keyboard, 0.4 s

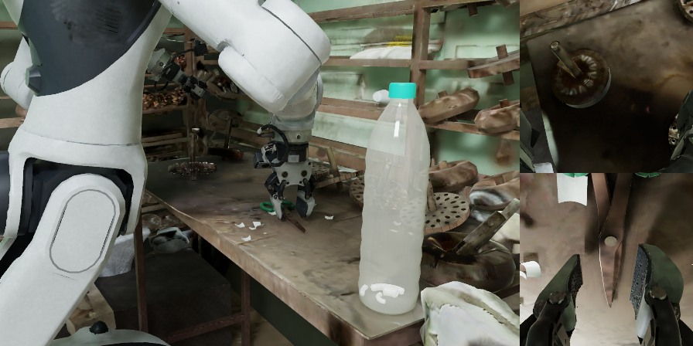R 63 298 895, 0 100 1, 96 0 27, 42. L -155 105 1415, 79 58 19, 24 0 -97, 120. Camera 313, 0 23 97, 100 0 0

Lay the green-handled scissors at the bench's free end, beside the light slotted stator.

R> d1 f5 s1 x1
